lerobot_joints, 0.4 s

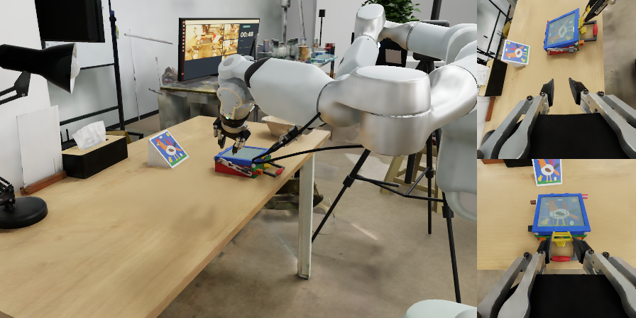R joints 40 66 -91 115 134 22 70, 536 -37 80, 74 -2 -67, -3 -100 -1, 41. L joints -16 -27 47 -92 -30 19 52, 583 189 141, 39 -55 -74, -92 -15 -37, 29. Camera 121 1120 484, 40 -86 -33, -91 -42 0
{"right_j1.pos": 39.8, "right_j2.pos": 65.9, "right_j3.pos": -90.6, "right_j4.pos": 115.1, "right_j5.pos": 134.3, "right_j6.pos": 21.6, "right_j7.pos": 70.4, "right_grip.pos": 42, "left_j1.pos": -16.4, "left_j2.pos": -26.9, "left_j3.pos": 47.4, "left_j4.pos": -92.1, "left_j5.pos": -29.8, "left_j6.pos": 18.6, "left_j7.pos": 52.4, "left_grip.pos": 29}

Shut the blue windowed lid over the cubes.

{"right_j1.pos": 40.3, "right_j2.pos": 66.8, "right_j3.pos": -92.3, "right_j4.pos": 115.1, "right_j5.pos": 134.6, "right_j6.pos": 23.0, "right_j7.pos": 69.6, "right_grip.pos": 32, "left_j1.pos": -16.4, "left_j2.pos": -26.9, "left_j3.pos": 47.4, "left_j4.pos": -92.1, "left_j5.pos": -29.8, "left_j6.pos": 18.6, "left_j7.pos": 52.4, "left_grip.pos": 30}
